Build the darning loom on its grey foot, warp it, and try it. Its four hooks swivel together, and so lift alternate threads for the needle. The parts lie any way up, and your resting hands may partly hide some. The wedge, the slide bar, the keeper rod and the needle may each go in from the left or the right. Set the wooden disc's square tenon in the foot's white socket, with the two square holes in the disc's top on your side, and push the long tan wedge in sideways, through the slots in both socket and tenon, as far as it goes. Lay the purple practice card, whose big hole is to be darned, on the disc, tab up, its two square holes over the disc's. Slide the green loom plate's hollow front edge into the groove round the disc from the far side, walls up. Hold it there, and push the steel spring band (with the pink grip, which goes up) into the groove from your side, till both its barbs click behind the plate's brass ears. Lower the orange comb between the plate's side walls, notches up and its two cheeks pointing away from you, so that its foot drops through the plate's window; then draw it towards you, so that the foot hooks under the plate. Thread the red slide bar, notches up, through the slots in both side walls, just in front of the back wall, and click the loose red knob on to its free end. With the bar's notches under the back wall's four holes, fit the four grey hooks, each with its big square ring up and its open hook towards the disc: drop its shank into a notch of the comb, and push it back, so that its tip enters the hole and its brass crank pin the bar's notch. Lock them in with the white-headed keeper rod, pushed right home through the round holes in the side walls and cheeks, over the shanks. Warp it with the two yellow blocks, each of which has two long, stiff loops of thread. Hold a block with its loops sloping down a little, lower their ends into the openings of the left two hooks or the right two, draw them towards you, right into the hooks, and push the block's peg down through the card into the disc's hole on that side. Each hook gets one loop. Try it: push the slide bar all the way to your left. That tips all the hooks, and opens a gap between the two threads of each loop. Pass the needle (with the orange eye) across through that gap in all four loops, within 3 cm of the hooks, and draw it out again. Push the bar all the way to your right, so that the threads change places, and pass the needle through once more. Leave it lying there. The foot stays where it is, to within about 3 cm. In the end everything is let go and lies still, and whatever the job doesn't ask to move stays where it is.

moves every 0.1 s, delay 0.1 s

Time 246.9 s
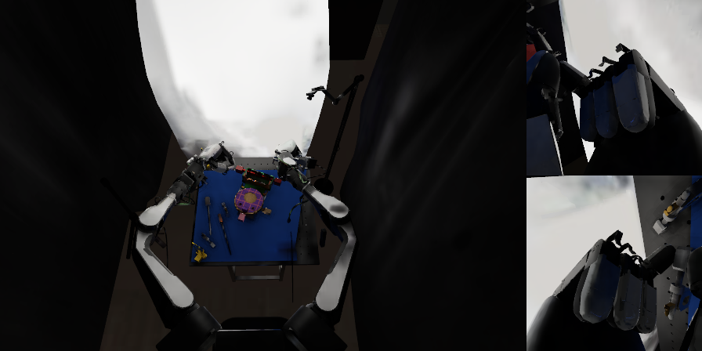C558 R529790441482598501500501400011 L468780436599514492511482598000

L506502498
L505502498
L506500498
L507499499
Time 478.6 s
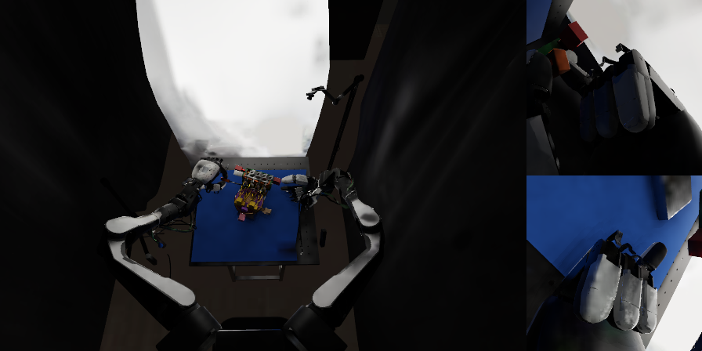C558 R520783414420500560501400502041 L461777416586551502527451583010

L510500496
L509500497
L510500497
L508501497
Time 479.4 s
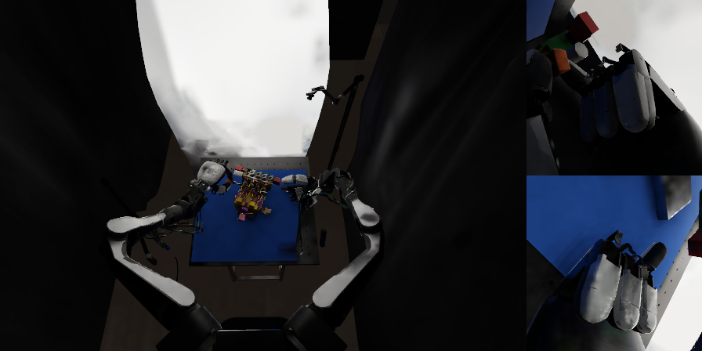C558 R520783414420500560501400502041 L466777414586551502527451583010

L502500499
L502500499
L502500499
hold
hold
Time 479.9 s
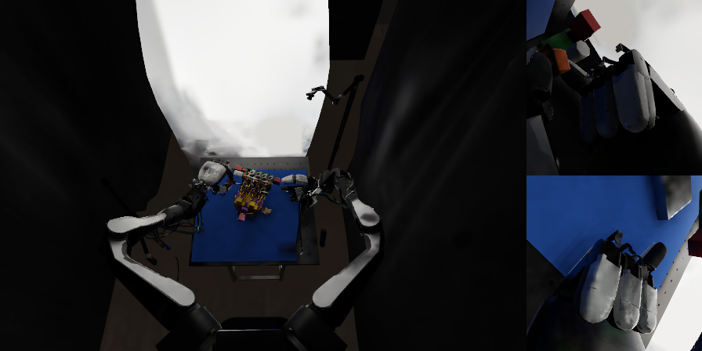C558 R520783414420500560501400502041 L467776414586551501528451583010

hold
R500498501499499500507 L489500504
R499496502499499501507 L477501508
R498494503499499501507 L467501511
R497494503498499501506 L462500514501498502494
R492496503499499501505 L463499514502499502494
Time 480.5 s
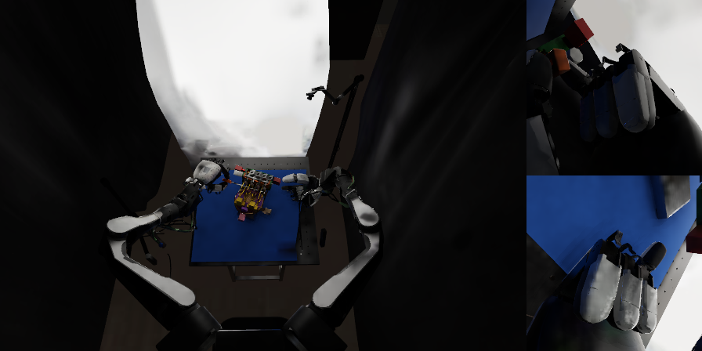C558 R521781414420501560502400505043 L459777417587549500528452583010

R488498504500499501505 L464500513502499502494
R486499503500499501505 L465500512501499502494
R486499503500499500505 L469500511
R489500502500499500505 L475499509502499502494
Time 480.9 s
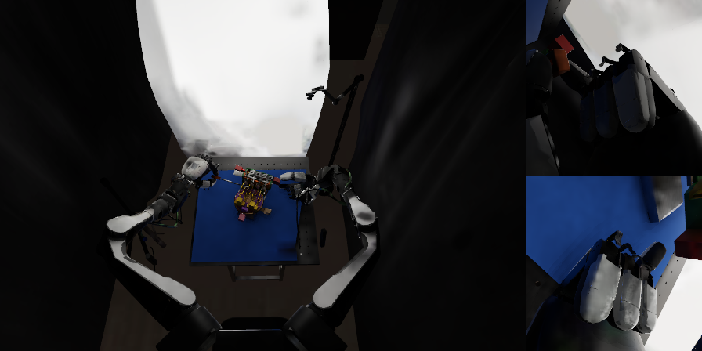C558 R517781416419501559502400504044 L448777421587549500528452583010

R491500502500500500505 L480500507
R493500502 L485500505
R493499501 L487500505
R493499501 L489500504
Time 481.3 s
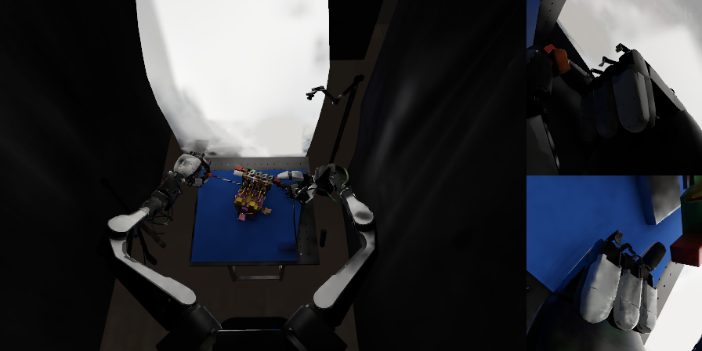C558 R516781417419501559502400505044 L442776423587550501527451583010

R495499500 L492501502
R495500500 L492500502
R496500501 L493500502
R495499501 L491500503
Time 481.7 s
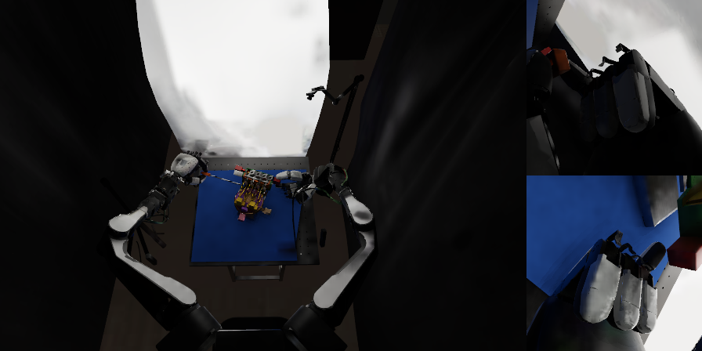C558 R514781417419501559502400505044 L439776424586550501527451583010

R495499501 L492500503
R496499501 L495500502
R497500500
R498500500
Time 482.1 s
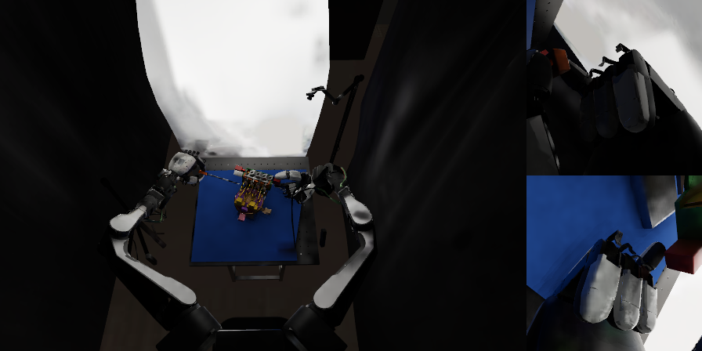C558 R514781417419501559502400505044 L437776425586551502527451583010

hold
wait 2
R499499501500499501492
R499499501500499501492
R500499502500500500460
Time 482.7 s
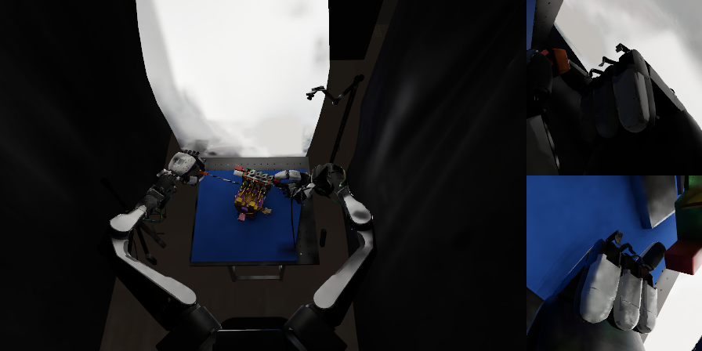C558 R513781418419501559502400504043 L437776425586551501528451582010

R500500500499500500460
R500499500500500500476
R500499500500500500480
R500499500500500500480
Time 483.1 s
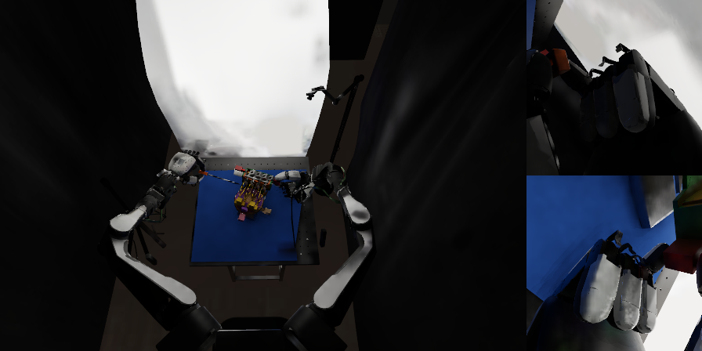C558 R513781418419501559502400505024 L437776425586551501528451582010

R501499500500500500480
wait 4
R502500499
R505500497
R508500497
R510500497
R512500498
R513501498
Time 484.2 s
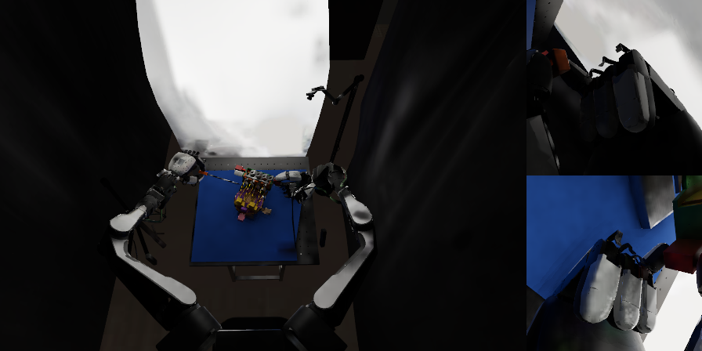C558 R514780417419500558503400504024 L437776425586551501528451582010

R511501498
R510501499
R508501501
R507501501
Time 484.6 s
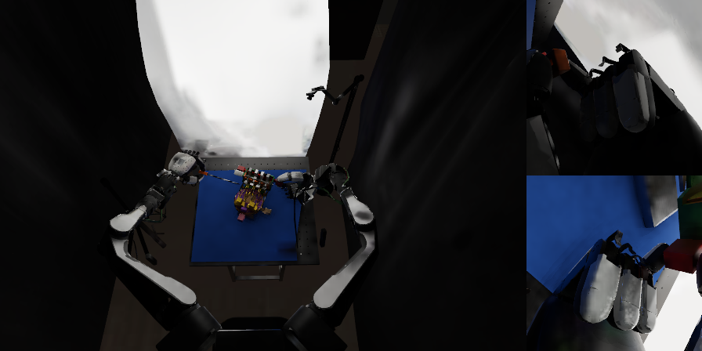C558 R516780416418500558503400505024 L437776425586551501528451582010

R505501501
R505501501
R505501501
R505501501
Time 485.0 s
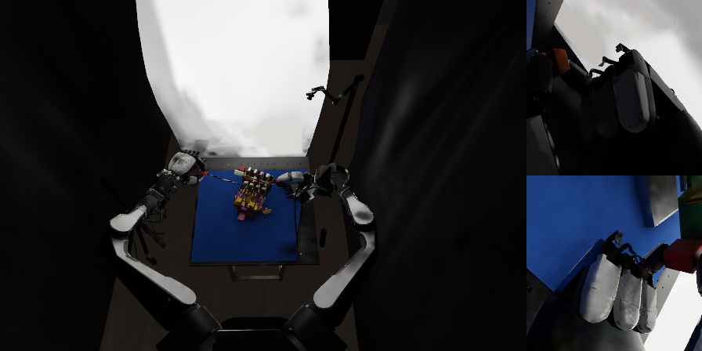C558 R516780416418500558503400505024 L437776425586551501528451582010

R504501501
R503500501
hold
hold
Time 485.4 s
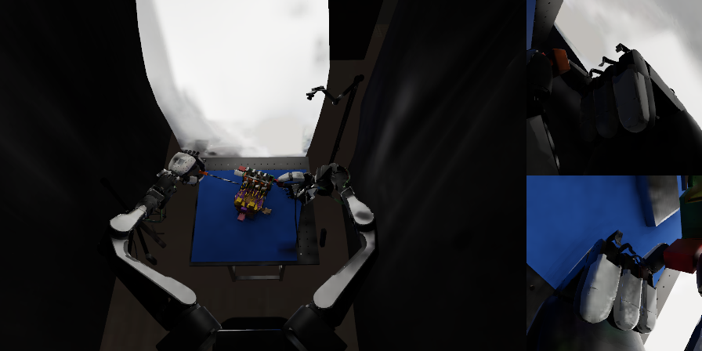C558 R517780416418500558503400505024 L437776425586551501528451582010

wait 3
R502500500
R504500500
R505500499
R504500499
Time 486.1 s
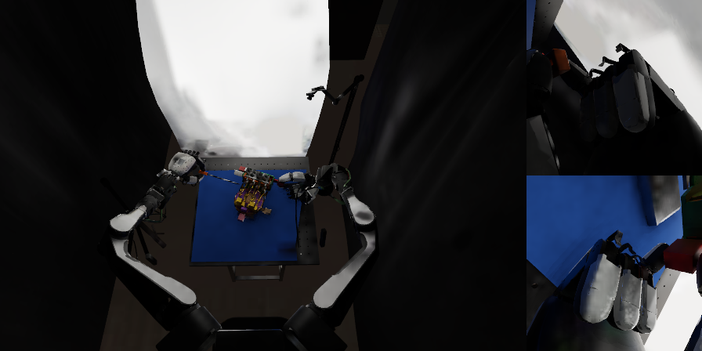C558 R518780415418501558503400505024 L437776425586551501528451582010

R502500500
hold
hold
hold
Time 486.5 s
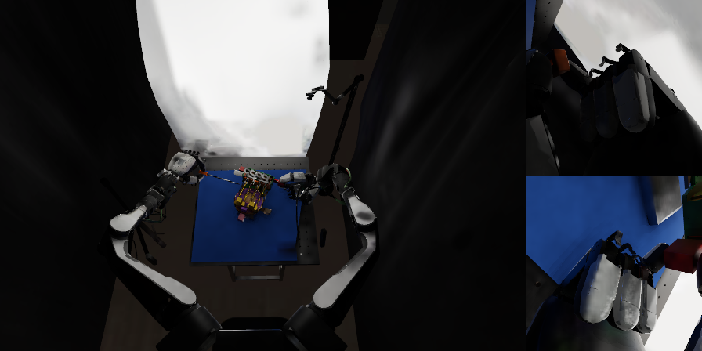C558 R518780415418501558503400505024 L437776425586551501528451582010

R500500500
R498500501
R497500501
R496500502
R496500501
R497501501
R497501500
R497501500
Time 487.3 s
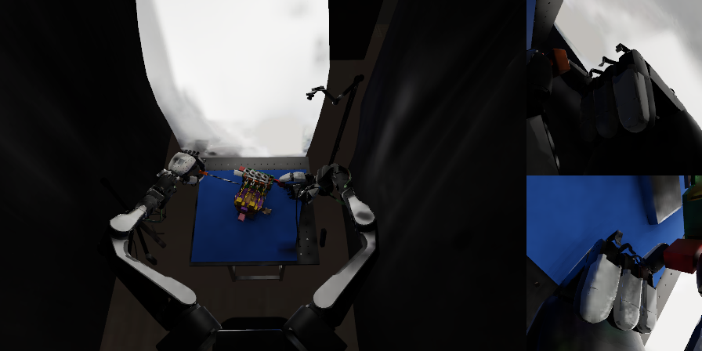C558 R518781416419501558503400505024 L437776425586551501528451582010

R497501500
R497501500
R498500500
hold
R498500499
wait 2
R498500500
R497501501
R498501501
hold
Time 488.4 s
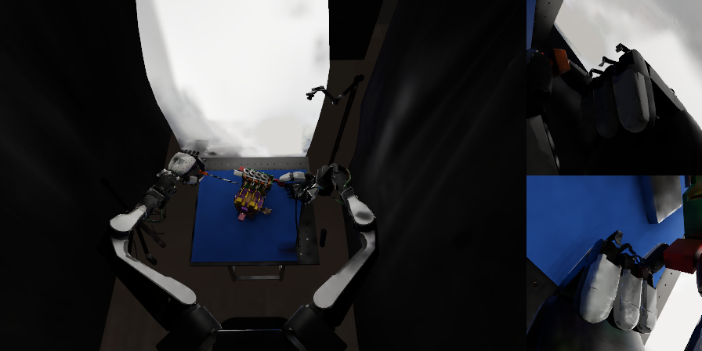C558 R518781416419501558503400505024 L437776425586551501528451582010

hold
hold
L485502501496502504494
L471505502491505507494
L468504505493503508494
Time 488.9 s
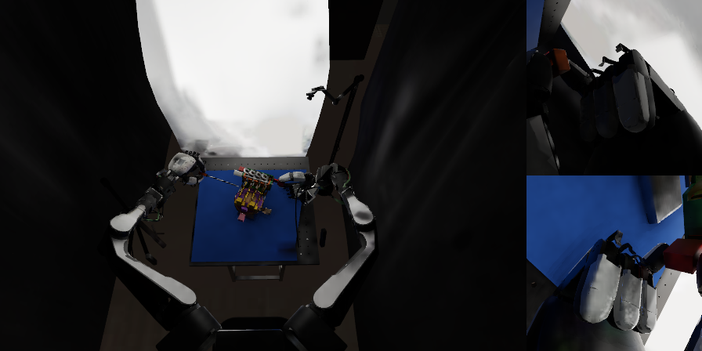C558 R518781416419501558503400505024 L434778423585553492535458584010

L472504497494503510494
L482509484490506511494
L493512474490505510494
L501510471492503507494
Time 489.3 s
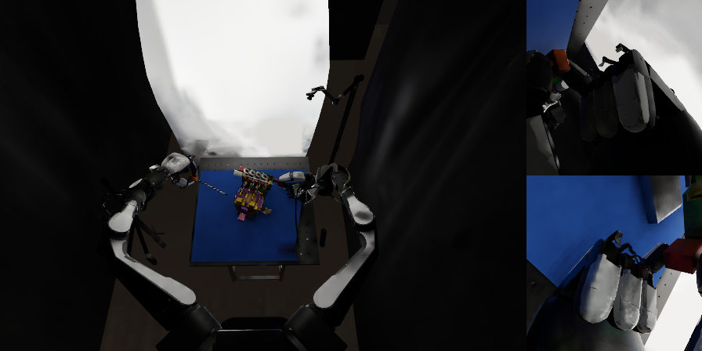C558 R518781416419501558503400505024 L427782419576562480544473586010

L505509467491503505494
L509510466491501504494
L511511467492499503494
L513510468492499502494
